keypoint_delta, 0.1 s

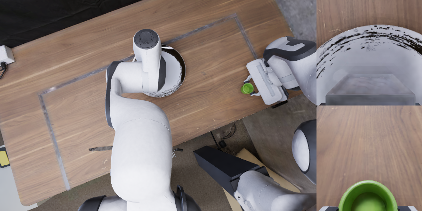R 420 783 182, -46 87 -20, -39 1 92, 48. L -33 739 244, 0 100 0, -33 0 95, 53. Camera 817, 0 99 12, 100 0 0

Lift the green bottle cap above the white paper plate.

R500500500498500505502500495 L518502512499499495502499506
